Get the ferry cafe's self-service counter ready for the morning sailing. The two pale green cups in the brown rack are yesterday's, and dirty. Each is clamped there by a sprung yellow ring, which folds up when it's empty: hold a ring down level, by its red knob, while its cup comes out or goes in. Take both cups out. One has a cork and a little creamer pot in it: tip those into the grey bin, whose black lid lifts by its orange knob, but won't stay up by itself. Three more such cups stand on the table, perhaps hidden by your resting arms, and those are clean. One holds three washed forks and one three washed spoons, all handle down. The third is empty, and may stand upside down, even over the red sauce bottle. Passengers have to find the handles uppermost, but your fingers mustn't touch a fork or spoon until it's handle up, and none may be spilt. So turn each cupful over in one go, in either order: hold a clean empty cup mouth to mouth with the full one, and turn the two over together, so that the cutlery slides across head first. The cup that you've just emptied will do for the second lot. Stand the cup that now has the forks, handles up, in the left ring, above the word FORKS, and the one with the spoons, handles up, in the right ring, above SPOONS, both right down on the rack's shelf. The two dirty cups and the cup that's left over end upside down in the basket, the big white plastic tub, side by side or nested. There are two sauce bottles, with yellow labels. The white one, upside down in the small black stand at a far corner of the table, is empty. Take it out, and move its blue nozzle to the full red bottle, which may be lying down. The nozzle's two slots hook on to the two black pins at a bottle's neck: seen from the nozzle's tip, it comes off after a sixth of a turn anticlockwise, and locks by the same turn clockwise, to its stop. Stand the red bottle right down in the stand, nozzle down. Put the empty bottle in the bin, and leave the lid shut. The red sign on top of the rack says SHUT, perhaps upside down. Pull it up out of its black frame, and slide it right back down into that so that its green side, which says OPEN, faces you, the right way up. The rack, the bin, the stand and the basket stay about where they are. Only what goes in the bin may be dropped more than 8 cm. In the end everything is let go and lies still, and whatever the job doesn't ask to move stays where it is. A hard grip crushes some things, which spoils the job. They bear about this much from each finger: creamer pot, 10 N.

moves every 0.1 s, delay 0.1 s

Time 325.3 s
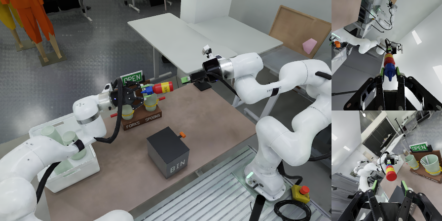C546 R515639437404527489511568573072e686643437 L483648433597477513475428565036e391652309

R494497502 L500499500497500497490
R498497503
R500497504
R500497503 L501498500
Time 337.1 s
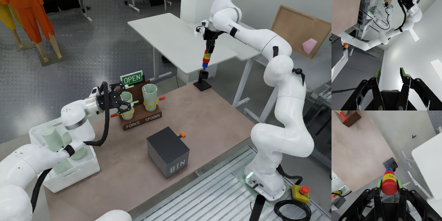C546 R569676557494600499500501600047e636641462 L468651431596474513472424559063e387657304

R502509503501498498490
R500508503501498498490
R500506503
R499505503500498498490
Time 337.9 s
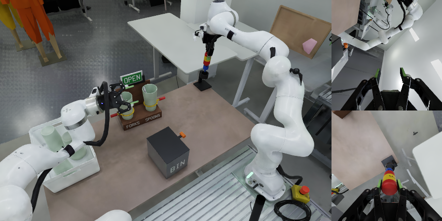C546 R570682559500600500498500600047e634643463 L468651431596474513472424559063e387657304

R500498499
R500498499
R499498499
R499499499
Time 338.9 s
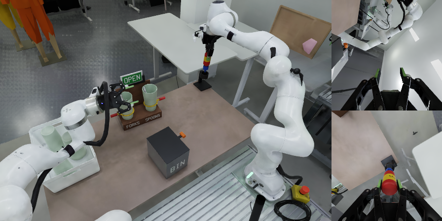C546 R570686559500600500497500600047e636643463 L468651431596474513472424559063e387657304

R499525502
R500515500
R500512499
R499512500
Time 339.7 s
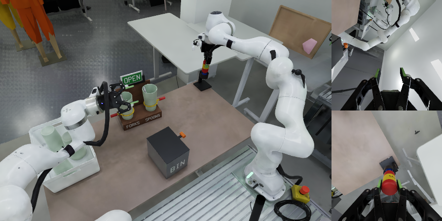C546 R570698560500600499497501600047e640646465 L468651431596474513472424559063e387657304

R499506500
R499508501
R500507501
R500503501
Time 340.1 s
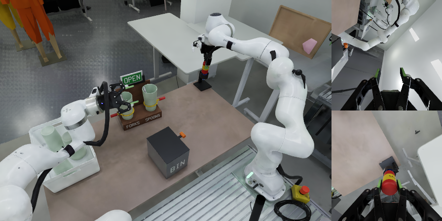C546 R570700560500600499497501600047e641647465 L468651431596474513472424559063e387657304

hold
hold
hold
R499506500
R499512500
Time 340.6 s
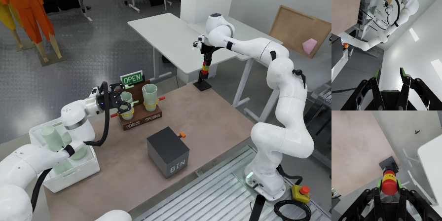C546 R570701560500600499497501600047e642647465 L468651431596474513472424559063e387657304

R499512500
R500509500
R500507500
R500508500
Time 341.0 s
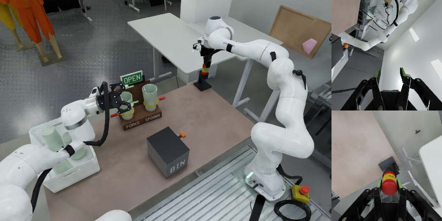C546 R570705560500600499497501600047e643648466 L468651431596474513472424559063e387657304

R499508500
R500507500
R500507500
R499507500
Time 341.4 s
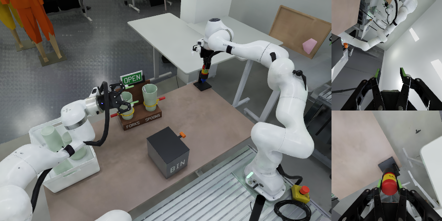C546 R570708560500600499497501600047e644649466 L468651431596474513472424559063e387657304

R499504500
hold
hold
hold
R500500500500500500525
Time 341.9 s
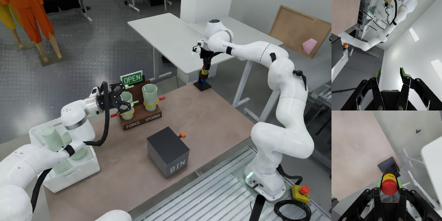C546 R570709560500600499497501600047e644650466 L468651431596474513472424559063e387657304

R500500500500500500525
R500500500500500500525
R500501500500500500519
R501501500500500500511
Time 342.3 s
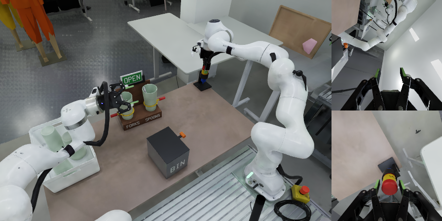C546 R570709560499600499497501600065e644650466 L468651431596474513472424559063e387657304

hold
hold
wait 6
R500490500
R500479500
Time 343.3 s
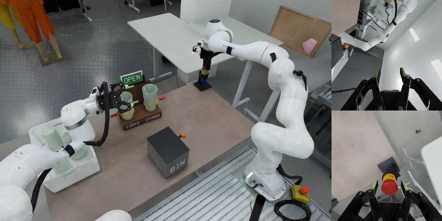C546 R570709560499600500497500600072e644649466 L468651431596474513472424559063e387657304

R501465499
R500459499
R500476499
R500494499
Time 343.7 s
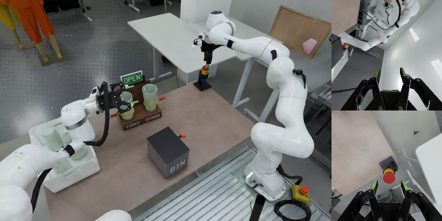C546 R570696560499600500498500600072e641646465 L468651431596474513472424559063e387657304

R500505500
hold
hold
hold
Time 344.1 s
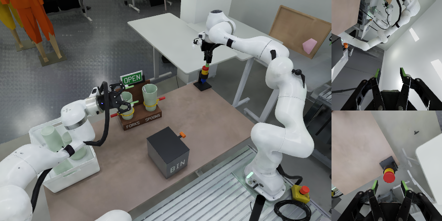C546 R570696560499600500497500600072e640646465 L468651431596474513472424559063e387657304

hold
hold
hold
hold
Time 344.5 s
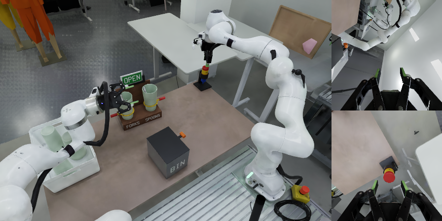C546 R570696560499600500497500600072e640646465 L468651431596474513472424559063e387657304

hold
hold
hold
hold
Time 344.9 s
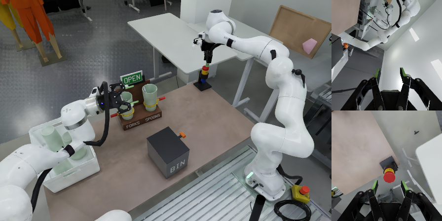C546 R570696560499600499497501600072e640646465 L468651431596474513472424559063e387657304

hold
hold
hold
hold
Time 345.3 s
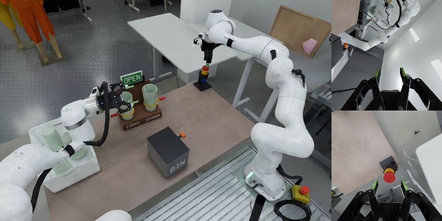C546 R570696560499600499497501600072e640646465 L468651431596474513472424559063e387657304

done
